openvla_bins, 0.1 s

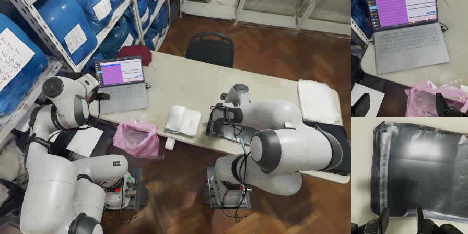R 304 25 1149, 0 45 89, 97 21 -11, 42. L -395 -96 923, -2 -1 100, 100 1 2, 89. Camera 1160, 0 -46 -89

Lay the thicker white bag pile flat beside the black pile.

110 127 134 128 127 128 139 128 128 128 128 128 128 255
